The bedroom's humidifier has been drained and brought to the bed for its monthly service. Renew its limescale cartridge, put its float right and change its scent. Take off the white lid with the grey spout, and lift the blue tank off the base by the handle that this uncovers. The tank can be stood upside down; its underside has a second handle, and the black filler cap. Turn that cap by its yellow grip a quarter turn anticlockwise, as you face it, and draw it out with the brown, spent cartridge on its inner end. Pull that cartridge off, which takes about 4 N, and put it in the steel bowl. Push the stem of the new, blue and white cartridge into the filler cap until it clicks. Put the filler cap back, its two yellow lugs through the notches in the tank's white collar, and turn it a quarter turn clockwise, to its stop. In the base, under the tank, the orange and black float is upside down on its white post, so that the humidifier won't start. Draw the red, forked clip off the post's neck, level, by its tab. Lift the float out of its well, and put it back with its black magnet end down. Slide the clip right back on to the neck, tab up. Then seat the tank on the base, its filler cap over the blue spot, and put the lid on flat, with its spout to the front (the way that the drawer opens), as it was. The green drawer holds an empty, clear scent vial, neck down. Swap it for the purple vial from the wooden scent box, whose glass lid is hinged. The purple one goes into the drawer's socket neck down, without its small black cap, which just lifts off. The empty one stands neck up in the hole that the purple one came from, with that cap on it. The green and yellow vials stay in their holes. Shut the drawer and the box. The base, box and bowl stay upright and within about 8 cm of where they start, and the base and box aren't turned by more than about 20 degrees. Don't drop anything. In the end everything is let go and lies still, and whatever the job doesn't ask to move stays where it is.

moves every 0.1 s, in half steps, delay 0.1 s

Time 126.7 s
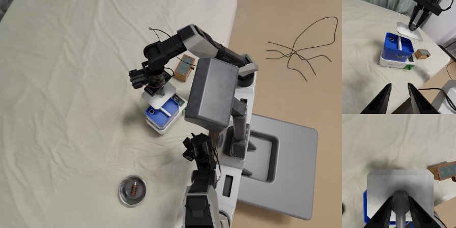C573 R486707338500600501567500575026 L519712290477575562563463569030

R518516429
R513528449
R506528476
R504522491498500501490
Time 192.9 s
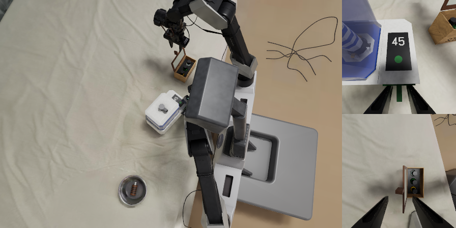C573 R505719404500600500586500450044 L519749333475594521566500575025

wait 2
R502512506501502502500 L503484497
R503528512501504502500 L511468493
R505536509 L518442483
R505538503501500496500 L523418477
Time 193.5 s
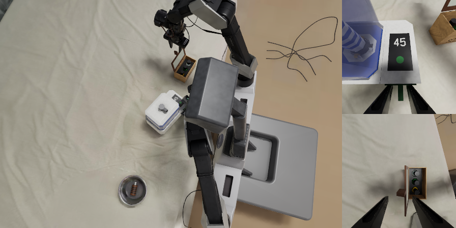C573 R505722405499600501586501449044 L518748332474594521565501576025

R506524498501500498487 L516412458502502501540
R507510496502500499486 L501420442502502501540
R521498486500500500492 L486426419502502499540
R533490478 L476424411501500498523
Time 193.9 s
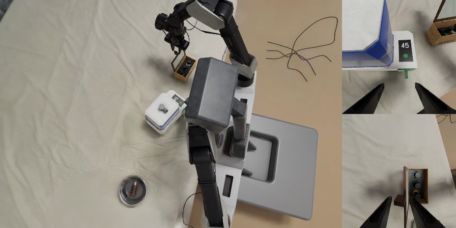C573 R506726405500600501586500449031 L520735324474594521566501575063

R548492470 L476430420501500498511
R553498467 L482440434
R556508464 L494460454
R555516466 L499474465
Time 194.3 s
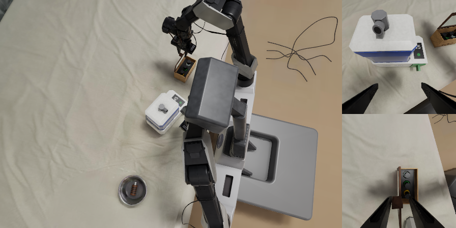C573 R515726400500600501586500448031 L515724310474594522565501576080

R549528468 L503488481
R546536471 L505496488
R541548474 L507498494
R538556479 L507500496
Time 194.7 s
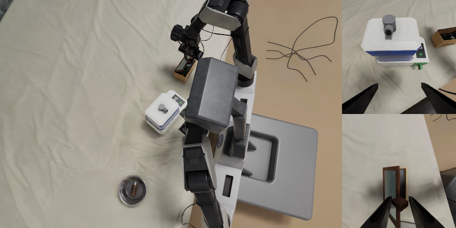C573 R523731395499600501586501448031 L515722308474594522565500576080

R525554485 L507500496
R520550488 L507500496
R511538493 L505500496
R507528496 L503500497
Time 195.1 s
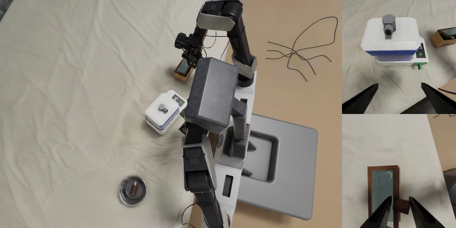C573 R527741392499600501586502449031 L515722308474594522565500576080

R504516499
R502506499
hold
hold
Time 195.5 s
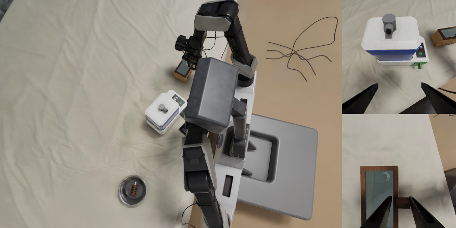C573 R528744392500600501586501449031 L515722307475594522565500576080

hold
R500500500499500498513
R500500500499500498513
R500500500500500500508
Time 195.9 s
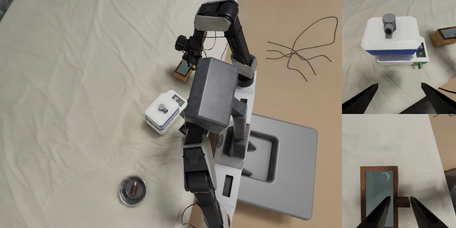C573 R528744392500600501586501449036 L515722307475594522565500576080

R500500500
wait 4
R498480501
R495462504
R496424507501500504537
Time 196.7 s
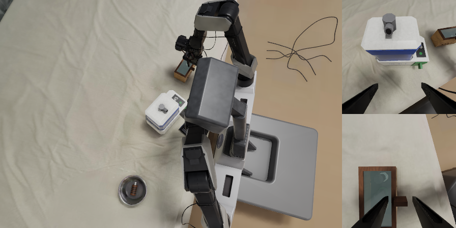C573 R529744392501600500586499448044 L515722307475594522565500576080

R498396509502500506537
R504394514502500506523
R504406515504500507505
R508438512
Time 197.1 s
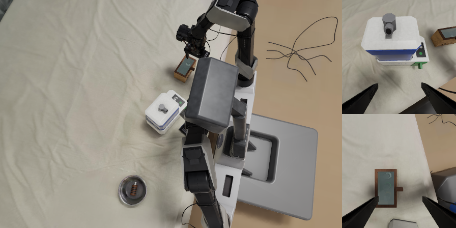C573 R530728392501600500586499449080 L515722307475594522565500576080

R507460509
R502480506
R501492504
R499496504
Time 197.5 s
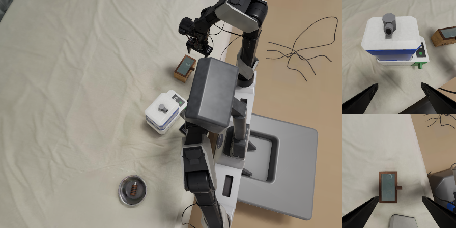C573 R531719394500600501586501449080 L515722307475594522565500576080

R501498502
hold
hold
hold
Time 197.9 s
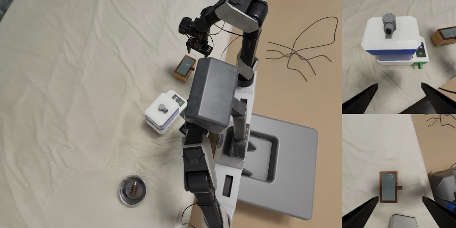C573 R531719394500600501586501449080 L515722307475594522565500576080

hold
hold
hold
hold
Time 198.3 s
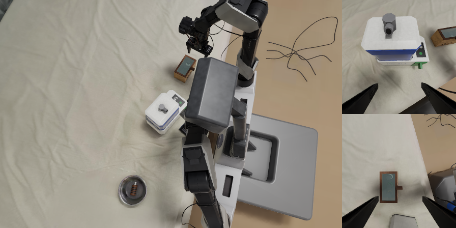C573 R531719394499600501586501449080 L515722307475594522565500576080

hold
hold
hold
hold
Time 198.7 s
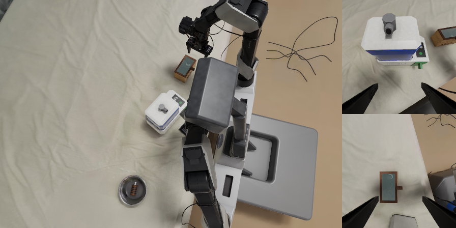C573 R531719394499600501586501449080 L515722307475594522565500576080

hold
hold
hold
hold
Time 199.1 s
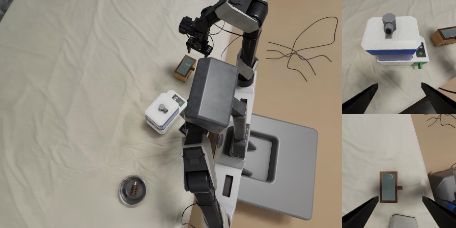C573 R531719394499600501586501449080 L515722307475594522565500576080

done
